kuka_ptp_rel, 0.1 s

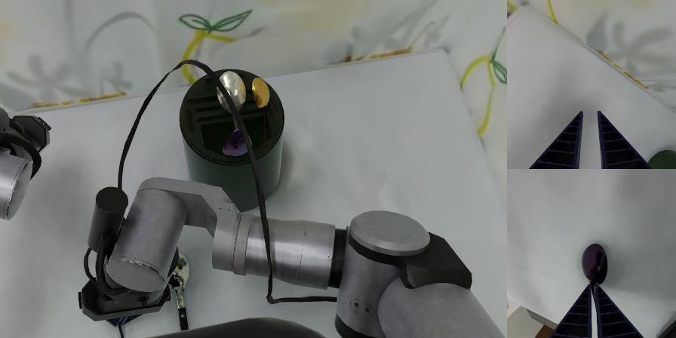R joints -55 -11 62 -77 -63 70 -28, 242 124 15, -15 38 -91, 2 -92 -39, 8. L joints -37 26 -16 -96 16 88 25, 507 212 118, 51 9 -85, 53 -82 23, 21. Camera 134 -59 878, 34 -7 -94, -19 -98 1

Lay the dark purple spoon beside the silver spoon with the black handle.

R: PTP_REL {A1 0.00, A2 -0.05, A3 0.05, A4 0.00, A5 -0.06, A6 -0.06, A7 0.07}
R: GRIP(0.0)
L: GRIP(21.1)
